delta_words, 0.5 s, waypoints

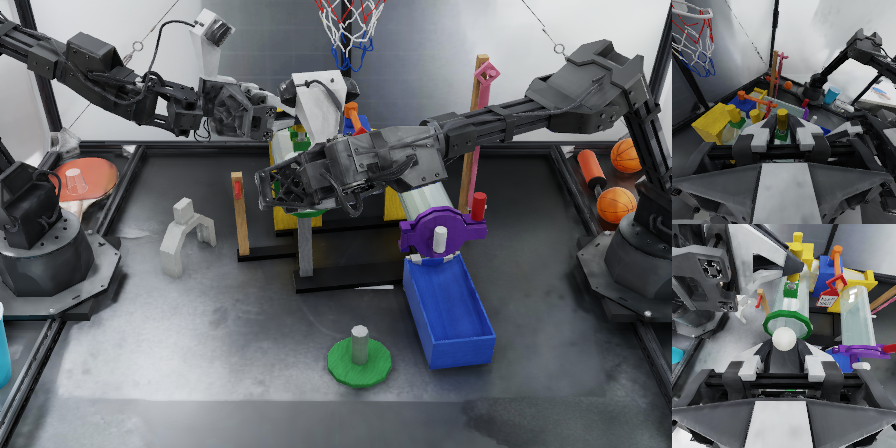R -37 502 763, -22 64 73, 96 2 27, 38. L -51 441 861, 88 28 38, 44 -19 -88, 17. Camera 729, 0 59 81, 100 0 0

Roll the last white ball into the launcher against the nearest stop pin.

R left 2 down 6 away 24 tipaway 0 close 7 L left 4 down 22 near 4 tipnear 1 tipleft 2 close 17
